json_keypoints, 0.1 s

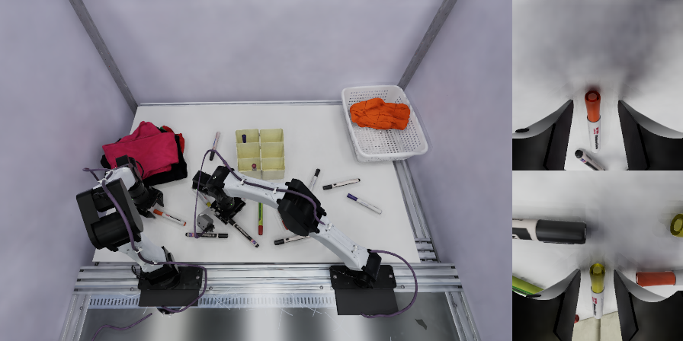R 247 107 16, -1 -1 -100, 64 77 -1, 34. L 236 396 19, 4 9 -100, 92 -40 0, 47. Camera -160 16 970, 51 1 -86, 0 -100 -2
{"right": {"points": [248.0, 108.0, 135.6, 230.2, 86.6, 15.8, 264.4, 128.2, 15.4]}, "left": {"points": [231.9, 385.4, 138.3, 267.1, 382.2, 18.8, 205.4, 409.4, 18.9]}}

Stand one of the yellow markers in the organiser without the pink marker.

{"right": {"points": [248.0, 108.0, 135.6, 240.9, 99.6, 15.7, 253.7, 115.1, 15.6]}, "left": {"points": [231.9, 385.4, 138.3, 267.2, 382.1, 18.8, 205.5, 409.4, 18.9]}}
